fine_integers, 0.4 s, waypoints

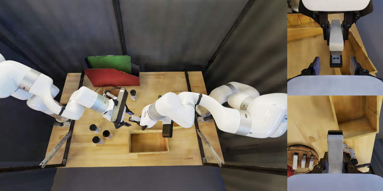R -144 -49 282, 0 42 -91, -97 21 9, 23. L -130 10 277, -21 -67 -71, -97 21 9, 59. Camera -328 -60 1002, 43 -1 -90, -4 -100 0
-14397,-4875,28226,-17595,22188,4850,2254,-13005,974,27745,15620,-18697,5359,5934

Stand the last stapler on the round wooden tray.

-9887,-4353,25823,-17110,22812,4294,0,-11341,6836,32782,15563,-18642,5389,5960
